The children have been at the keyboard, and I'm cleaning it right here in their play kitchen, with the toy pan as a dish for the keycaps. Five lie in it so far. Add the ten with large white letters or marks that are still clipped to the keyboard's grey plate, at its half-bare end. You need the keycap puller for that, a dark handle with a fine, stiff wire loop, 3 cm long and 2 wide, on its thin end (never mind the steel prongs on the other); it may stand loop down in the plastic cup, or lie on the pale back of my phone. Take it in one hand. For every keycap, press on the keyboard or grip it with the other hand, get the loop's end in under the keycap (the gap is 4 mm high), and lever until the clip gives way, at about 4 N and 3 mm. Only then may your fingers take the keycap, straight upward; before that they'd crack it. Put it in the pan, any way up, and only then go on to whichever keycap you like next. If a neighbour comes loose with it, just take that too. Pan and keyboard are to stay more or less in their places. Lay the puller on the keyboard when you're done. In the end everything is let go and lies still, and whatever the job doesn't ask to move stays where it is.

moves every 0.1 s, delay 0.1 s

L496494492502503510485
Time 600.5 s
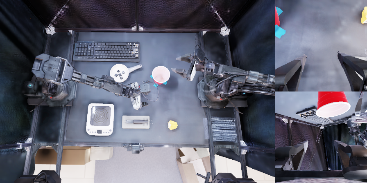C575 R543698344414538534458486410061 L512738304568573493512480403061

L491488483504505519485
L488479468504506524491
L485472454504508525500
L481475446504509525500
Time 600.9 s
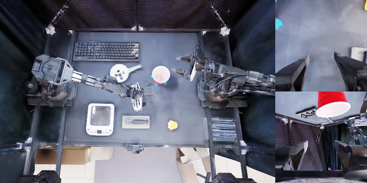C575 R543698344414538534458486410061 L508736300548588495511488401047

L479481444505509525500
L480490446505509525500
L480496447505509526500
L486503458504507521500
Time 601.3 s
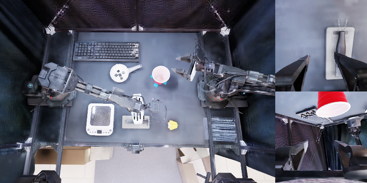C575 R543698344414538534458486410061 L499732281512599499502498400047

L491507468503505516500
L497503481501503508500
L501497489
L503493493
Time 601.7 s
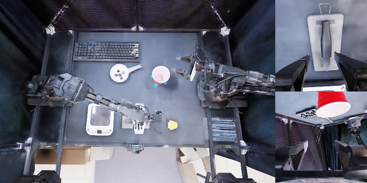C575 R543698344414538534458486410061 L496736275497600502498502400047

L503493494
L502493494
L502493494
L502493495
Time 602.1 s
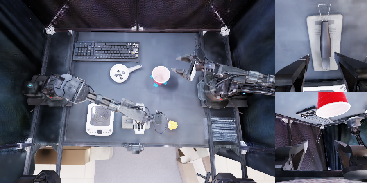C575 R543698344414538534458486410061 L497735275497600501498501400047

L501495496
L501496498
L500498499
L501498500
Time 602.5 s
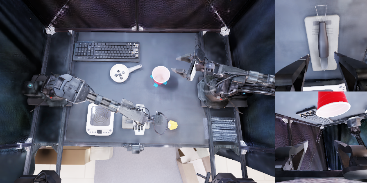C575 R543698344414538534458486410061 L497734273498600501498501400047

L501498500
L501498500
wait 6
L500507499
L501515498
L500523498500499500500
L496532498
L494532499501499503500
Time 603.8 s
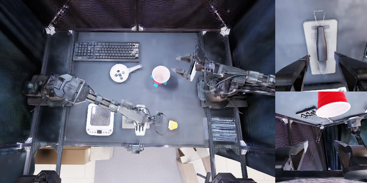C575 R543698344414538534458486410061 L499737272502600499498500400047

L493527500501499504500
L493520501501499504460
L493517502502499504460
L493516503502499504467
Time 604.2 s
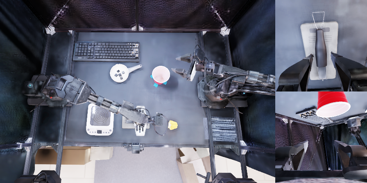C575 R543698344414538534458486410061 L499740272502600499499499400024

L493516503502499504485
L493515503502499504500
L493515503502500504500
L493515503502500504500
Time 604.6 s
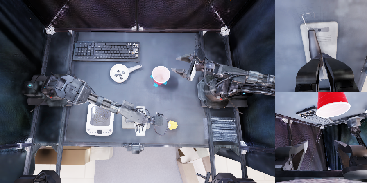C575 R543698344414538534458486410061 L499740272502600500499500400000

L493515503502500504500
L494515503502500504500
L494514503501500503500
L494514503501500503500
L494513503501500503500
L495513502501500503500
L495513502501500503500
L495513502501500503500
L494514503501500503500
L494514503501500503500
L495513502501500503500
L495513502501500503500
L495513502501500503500
L494514503501500503500
L495506502501500502500
L498498501500500500500
L499493501499500499500
L500488500499500498500
L497489508500497501540
L494489515501495504540
L495490513501495503540
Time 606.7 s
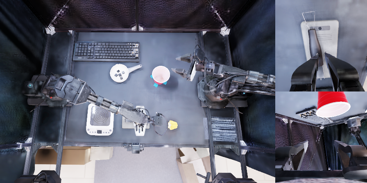C575 R543698344414538534458486410061 L497739273499600501500501400029

L500491510500496500521
L502492505499498499507
L503492504
L503492504
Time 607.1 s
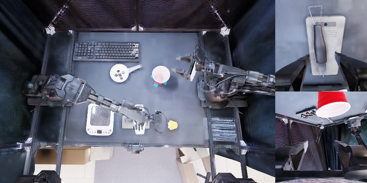C575 R543698344414538534458486410061 L497739274497600501503501400049

L503492504
L502492503
L502492503
L502492503
L501496502
L500498501
hold
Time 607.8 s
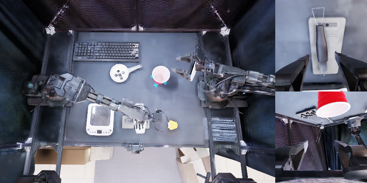C575 R543698344414538534458486410061 L497738275498600501504501400049

hold
hold
L500506500500498499500
L499512500500496499500
L499515500500496500500
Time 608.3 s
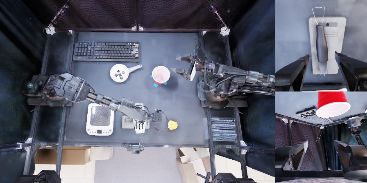C575 R543698344414538534458486410061 L497739275498600500505500400049

L499515500
L499513500
L499513501
L498512501
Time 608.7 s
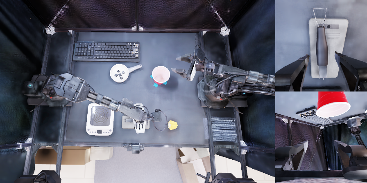C575 R543698344414538534458486410061 L497741275500600500507500400049

L498511501
L498510501
L497510501
L498510501
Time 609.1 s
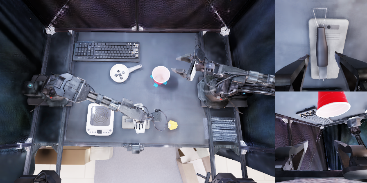C575 R543698344414538534458486410061 L497741275500600500507500400049

L499507500
L499504500
hold
hold
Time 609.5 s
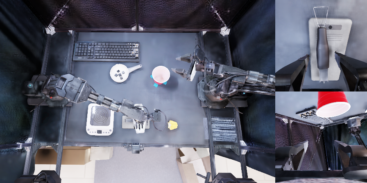C575 R543698344414538534458486410061 L497743275498600500507500400049

hold
L500500500500500500460
L500500500500500500460
L500500500500500500463
L500500500500500500477
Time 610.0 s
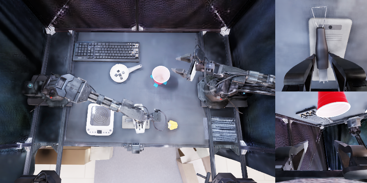C575 R543698344414538534458486410061 L497743275498600500507500400024

L500500500500500500477
L500500500500500500477
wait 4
L501496499500500499490
L502492499500500498490
L503485498499500497490
L505478498499501495490
R498495507501502501500 L504467504499496496490
R495490514502504503500 L502460510499491498490
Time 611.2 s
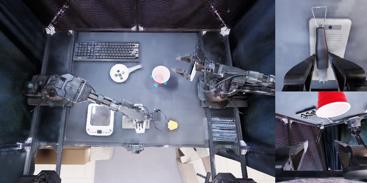C575 R543699344414538535458487410061 L497742275499600500508500400024

R489482521503505505487 L502453525500480499490
R484475525503505507487 L504447537500472499490
R481475524503503507492 L506450544500468498490
R480476523502501507500 L506457547500468498490
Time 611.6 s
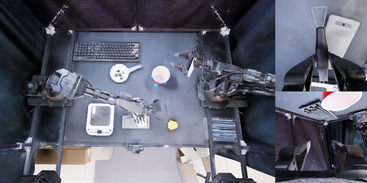C575 R540695350415534540453487413049 L496731284496600501533502406024

R482481519502500506500 L505466546500468498490
R487486513502496503500 L504474530500480497490
R487488513502495502500 L504476530500480497490
R485489515503493500500 L502479533500475497490
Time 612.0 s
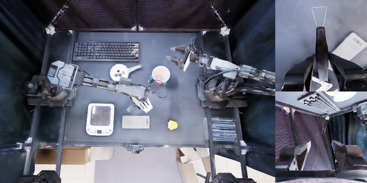C575 R535690356414529541452482414048 L497724298496600501564503423024

R484491517504493499500 L501480542500470497490
R485495516504493498500 L501482549499468497490
R486497516502493498500 L500485547499468498490
R488499517501494498500 L500486543499468497490
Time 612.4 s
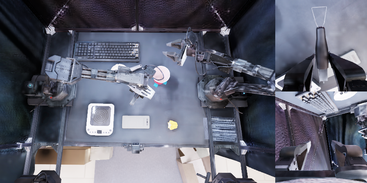C575 R530690362411530535459485410048 L498720312497600500587502451024

R490501518501494497500 L500487541499468497490
R492503518501493496500 L501488540498468496490
R494505518501492496500 L502488539497468496490
R497507518501492496500 L504490539497468495490
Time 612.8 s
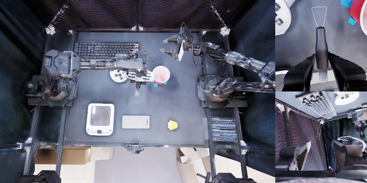C575 R527694368411536527467487406048 L498719328500600498600500495024

R498508518502492495500 L504491538496469495490
R501509518502491494500 L506491537496469494490
R503511519502491494500 L507491537495469494490
R507513519503490494500 L508492537494469494490
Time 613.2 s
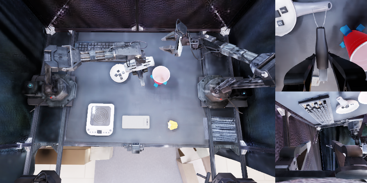C575 R527699373411543518475490404048 L500719339506600495595496530024

R508513519504490494500 L510492537494469493490
R511514518505489494500 L513493538494469492490
R513515517505488494500 L514496538494469493490
R512511514505489496500 L514498540494469493490
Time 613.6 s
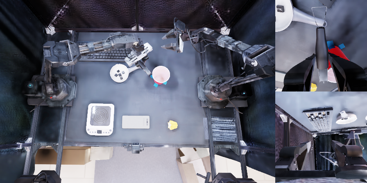C575 R531708380414551506490495401048 L503717353517598492572494569024

R511506512504492497500 L514499541494469493490
R506500507503495499500 L514499543494469493490
R502496504502498500500 L514500545494469493490
R499492503 L515502547494469494490
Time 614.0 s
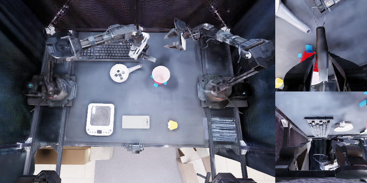C575 R534711382416554501497497400048 L507718366525597493544495590024

R498492503 L515504548495469495490
R499492502 L514505541497475496490
R499492502 L513504533499480496490
R499492502 L509502519500489497490
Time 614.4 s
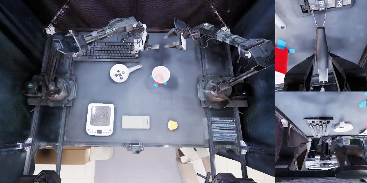C575 R534711382416554500498498400048 L511721381531595498509499600024

R499493501 L506498509501496498490
R499496501 L504496504
R500497500 L503494503
L502496502
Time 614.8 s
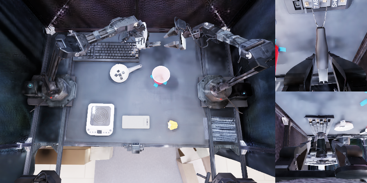C575 R534710383415553501498499400048 L512722384532595500503499600024

L502495502
L502496500
L500498501
hold
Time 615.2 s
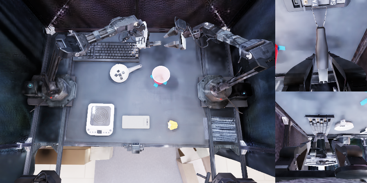C575 R534709383415553501498499400048 L513721385533594501503498600024

hold
R493506500
R485510501501500500500
R478515500
R474517498
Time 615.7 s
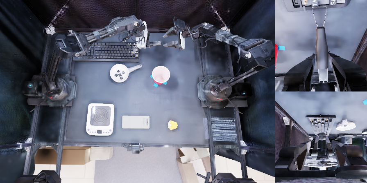C575 R532711384415553503496499400048 L513721385533594501503498600024

R477515498
R482512499
R489508499
R493506499
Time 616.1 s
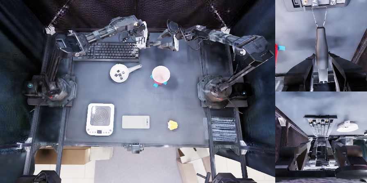C575 R525715384415553503496499400048 L513721385533594501503498600024

R495504499
R496504498
R497504497
R498503497
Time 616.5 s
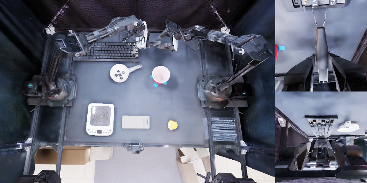C575 R524715384415553503496499400048 L513721385533594501503498600024

R498503497
R498503497
R498502498
R499502499
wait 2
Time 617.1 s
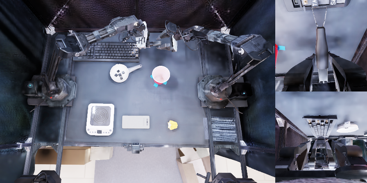C575 R524716383415553502497500400048 L513721385533594501503498600024

R499500500500500500460
R500500500500500500460
R500500500500500500466
R500500500500500500478
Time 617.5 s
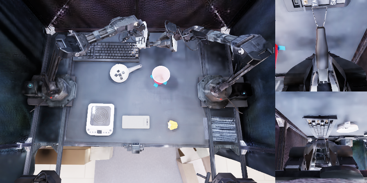C575 R524716383415553502497500400023 L513721385533594501503498600024

R500500500500500500478
R500500500500500500478
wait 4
L500500500500500500519
L500500500500500500519
L500500500500500500516
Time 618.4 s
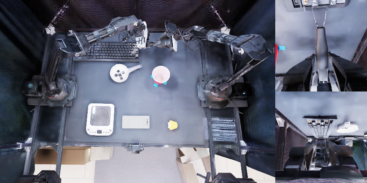C575 R524716383415553502497500400023 L513721385533594501503498600032

hold
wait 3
L498494500
L496489500
L490480507500500505500
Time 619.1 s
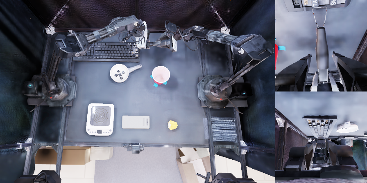C575 R524716383415553502497500400023 L512721384533595500503499600041

L485473515500499510500
R503500500500500496490 L479486529500499513500
R507501500500500493490 L475508538500499515500
R508504501500500490490 L477530535500499516460
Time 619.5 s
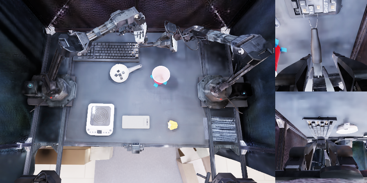C575 R524717383417556502497499400023 L507715390522598500503499600041

R508505501500500490490 L481544527500499516460
R506507500500499489490 L489551514500500514472
R504508500500499489490 L494550506500500512492
R502507501501499492490 L497542503501500507500
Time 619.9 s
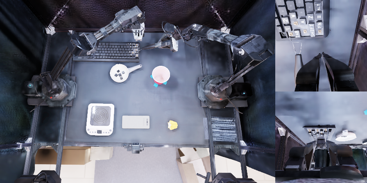C575 R527720383425566500498498400023 L500729398504600499501501600000

R500507501501500496490 L498534501501501504500
R501508501 L501525499
R500507501 L500519497
R501505500 L500513496
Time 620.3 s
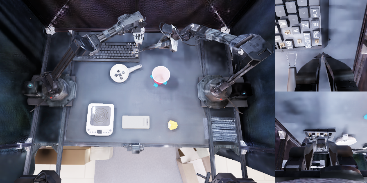C575 R527722384428570501498499400023 L499739400500600500501500600000

R501504499 L501509496
R501503498 L501506496
R501503498 L501506496
R501503498 L501505496
R501503498 L501505496
R502503498 L501505496
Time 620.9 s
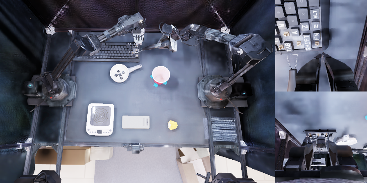C575 R527723384428569501498499400023 L499740400499600500502500600000

R502502498 L501504497
R501501499 L500502499
hold
hold
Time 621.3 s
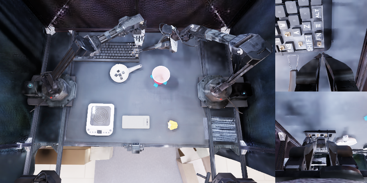C575 R527723383428570501498499400023 L499741399499600500502500600000

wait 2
R500502501 L499505500499500501500
R500505501498500500490 L498510499
R499507501 L498512499498500502500
R497507501 L498513499
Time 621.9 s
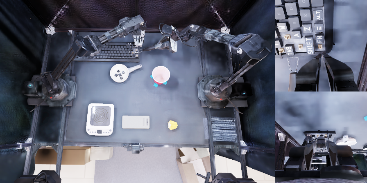C575 R527725383428570499498497400023 L499744398497600499502501600000

R497505502 L499508500
R497503503 L499505500
R497502502 L499505500
R497502502 L499505500
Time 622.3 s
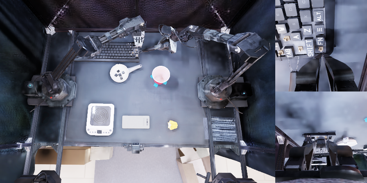C575 R526726383428570499497496400023 L499744398497600499502501600000

R497502502 L500504501
R497503502 L499505500
R498502502 L499505500
R499501501 L499505500
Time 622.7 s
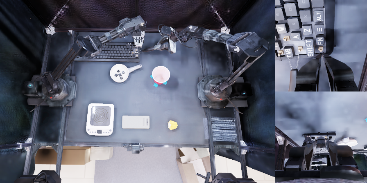C575 R526727383428570499497496400023 L499744398497600499502501600000

L499504500
L499505500
L499504500
L499504500
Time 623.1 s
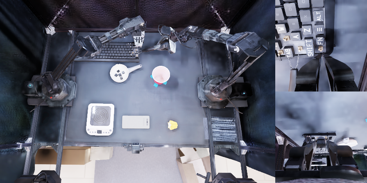C575 R526727383428570499498497400023 L499744398497600499502501600000

L499504500
L499504500
L499504500
L499504500
L499504500
L499504500
L499504500
R499500501 L499504500
R498500501501501500490 L499504500
R498500499495505500490 L499504500
R499499498489510500490 L499504500
R500499498485513500490 L499504500
R500498498484514501490 L499504500
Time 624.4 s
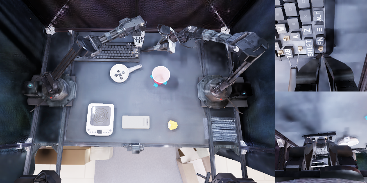C575 R525727383429570499491489401023 L499744398497600499502501600000

R500498498484514501490 L499504500
R500498497484514501490 L499504500
R500499498489509501490 L499504500
R501499499495504500490 L499504500
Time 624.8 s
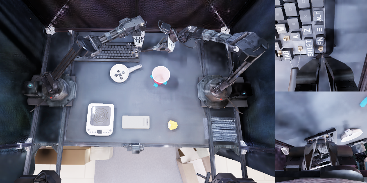C575 R525727382428569498475471408023 L499744398497600499502501600000

L499504500
L499504500
L499504500
L499504500
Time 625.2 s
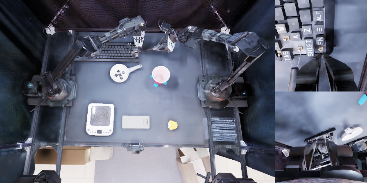C575 R525727382428569497474470408023 L499744398497600499502501600000

L499504500
L499504500
L499504500
L499504500
